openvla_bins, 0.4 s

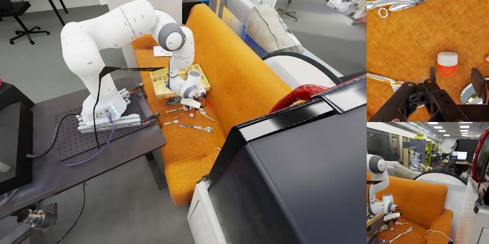R 68 -91 1255, -1 61 79, -93 -30 22, 49. Camera 1038, 0 -58 -81

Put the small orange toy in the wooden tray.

127 128 128 128 129 129 144
